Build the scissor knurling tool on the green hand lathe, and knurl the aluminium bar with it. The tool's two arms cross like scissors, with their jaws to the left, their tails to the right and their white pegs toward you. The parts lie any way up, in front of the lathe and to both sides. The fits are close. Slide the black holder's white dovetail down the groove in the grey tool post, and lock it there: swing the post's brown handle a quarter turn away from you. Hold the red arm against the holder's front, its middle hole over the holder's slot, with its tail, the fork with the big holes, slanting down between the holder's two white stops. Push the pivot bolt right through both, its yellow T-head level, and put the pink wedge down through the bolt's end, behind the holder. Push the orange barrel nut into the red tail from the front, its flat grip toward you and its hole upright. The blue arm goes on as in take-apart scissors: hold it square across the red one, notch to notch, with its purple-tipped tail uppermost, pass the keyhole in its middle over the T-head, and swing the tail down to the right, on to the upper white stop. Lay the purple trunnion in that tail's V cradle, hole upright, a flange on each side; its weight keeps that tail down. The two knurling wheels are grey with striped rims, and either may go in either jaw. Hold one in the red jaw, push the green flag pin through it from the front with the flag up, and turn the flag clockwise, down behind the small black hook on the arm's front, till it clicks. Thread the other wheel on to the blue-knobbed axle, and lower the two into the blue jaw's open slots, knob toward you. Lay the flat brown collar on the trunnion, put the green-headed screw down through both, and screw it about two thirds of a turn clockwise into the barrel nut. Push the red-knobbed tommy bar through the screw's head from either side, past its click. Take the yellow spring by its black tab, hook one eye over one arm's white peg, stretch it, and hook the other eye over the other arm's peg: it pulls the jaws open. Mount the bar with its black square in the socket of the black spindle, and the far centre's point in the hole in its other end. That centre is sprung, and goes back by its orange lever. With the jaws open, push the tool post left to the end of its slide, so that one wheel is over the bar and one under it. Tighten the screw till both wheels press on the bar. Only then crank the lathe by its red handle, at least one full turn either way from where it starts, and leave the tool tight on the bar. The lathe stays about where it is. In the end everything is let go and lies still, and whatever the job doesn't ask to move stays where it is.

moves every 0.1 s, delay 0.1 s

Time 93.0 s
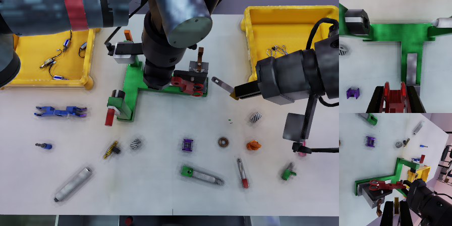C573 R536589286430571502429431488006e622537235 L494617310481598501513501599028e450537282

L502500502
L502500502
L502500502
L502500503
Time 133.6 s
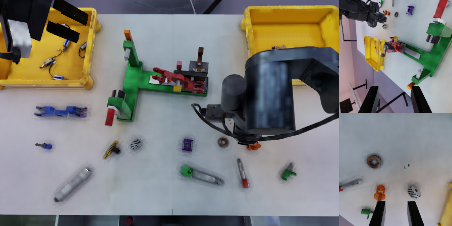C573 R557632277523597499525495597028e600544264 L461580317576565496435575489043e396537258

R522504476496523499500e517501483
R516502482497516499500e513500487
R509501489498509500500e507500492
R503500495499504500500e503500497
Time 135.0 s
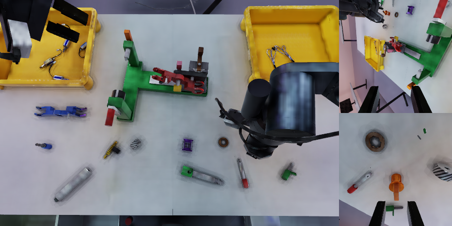C573 R566636267522597486553500585028e607546256 L461580317576565496435575489043e396537258

R501507499
R502506499
R502505500
R501505500
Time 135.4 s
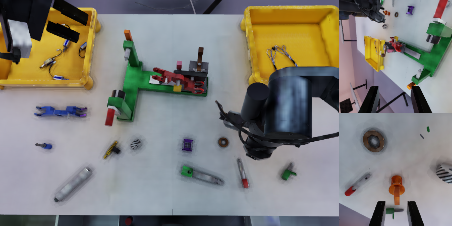C573 R567639267522597486553500585028e607547256 L461580317576565496435575489043e396537258

R501505499
R501504499
R501503500
R501503500
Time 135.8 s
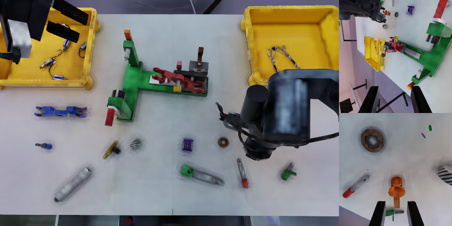C573 R567640266522597486553500585028e606548256 L461580317576565496435575489043e396537258

R501504500
R501504500
R501503500
R501503500
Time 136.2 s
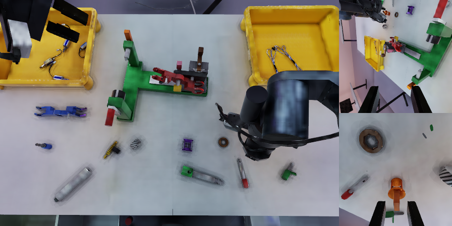C573 R567641266522597486553500585028e606548256 L461580317576565496435575489043e396537258

R501503500
R501503500
R501503500
R501503500
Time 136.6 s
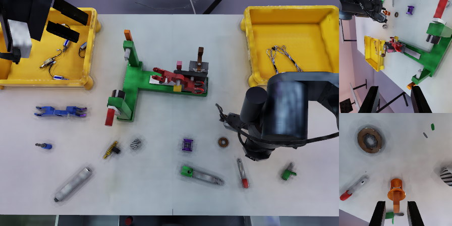C573 R568642266522597486553500585028e606549255 L461580317576565496435575489043e396537258

R501503500
R501503500
R500502500
hold
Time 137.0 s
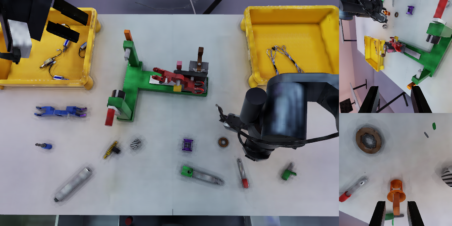C573 R568643266522597486553500585028e606549255 L461580317576565496435575489043e396537258

hold
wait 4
R500500500500500501472
R500500500500500501472
R501500500500500500486
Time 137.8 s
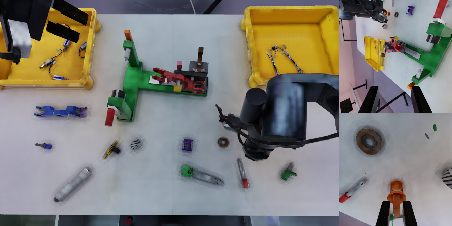C573 R568643266522597487553500585011e606549255 L461580317576565496435575489043e396537258

R500500500500500500492
R500500500500500500492
R500500500500500500492
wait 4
R501498500501496498492e499499502
R503492500506489495492e498497504
R501484503512481493492e497494507
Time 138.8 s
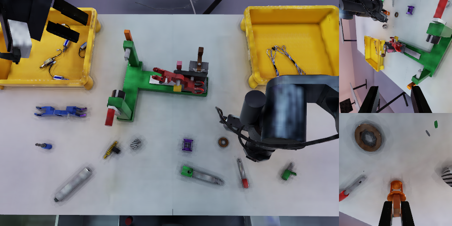C573 R569643266525596490549497587009e606549256 L461580317576565496435575489043e396537258

R498477505516477492492e496492510
R493473507517478495492e495492510
R489474506515482498492e496492508
R492481504510490500492e497495506
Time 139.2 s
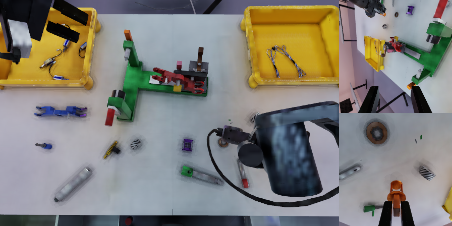C573 R567633268532593520520472594009e605546259 L461580317576565496435575489043e396537258

R495492501504496500492e499497503
R499498501
R500500501
R500499502
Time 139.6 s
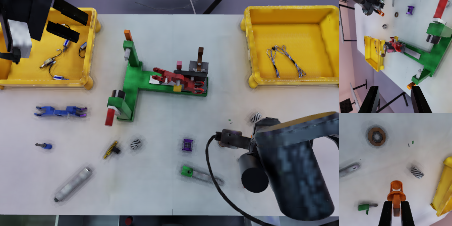C573 R566630268531591528514467593009e604545260 L461580317576565496435575489043e396537258

hold
hold
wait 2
R500501501501501501492e500500499
R498503505503502502492e499504499
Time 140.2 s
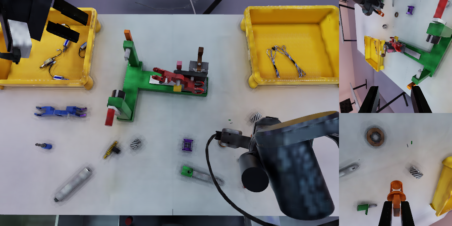C573 R565630269531591528514466593009e604546260 L461580317576565496435575489043e396537258

R495506509507505502492e496509499
R491510512510508504492e493514498
R488512514512509506492e492517497
R487513517515512508492e491520495
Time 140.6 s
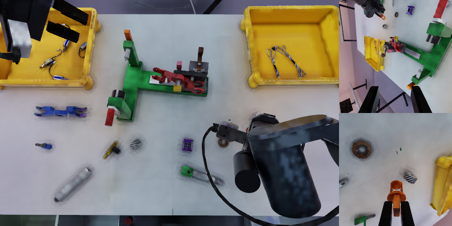C573 R563632274529588537524456587009e602549259 L461580317576565496435575489043e396537258

R484513518517513509492e489524493
R482513518518514511492e487526492
R479512516520514513492e486527490
R478510515521514515492e484528487
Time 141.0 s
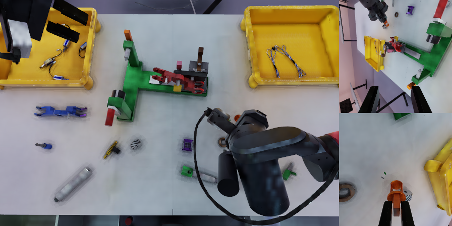C573 R555637284525578558551439560009e596560256 L461580317576565496435575489043e396537258

R476508511520514517492e484528485
R475505508521514519492e482528483
R473502505521514520492e481527481
R473500502520513520492e480526479
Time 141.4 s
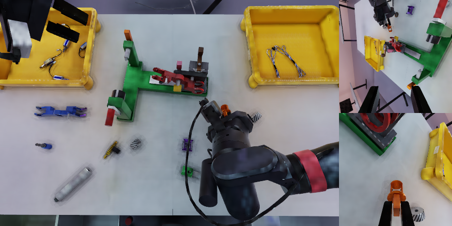C573 R545639289520564574575442531009e590570250 L461580317576565496435575489043e396537258

R473497499520511522492e481524478
R474494496519509522492e482521478
R476492493517508521492e482518478
R477490491516507520492e482516479
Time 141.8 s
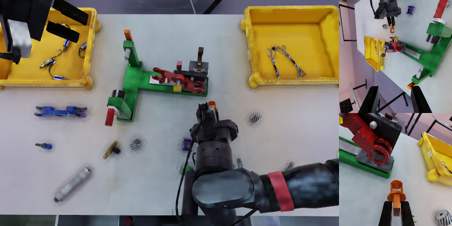C573 R534636289515545588594465502009e582579242 L461580317576565496435575489043e396537258

R478490490515506519492e483514480
R480490490513504518492e484511481
R483490490511503515492e488509484
R487491491508502512492e490507487
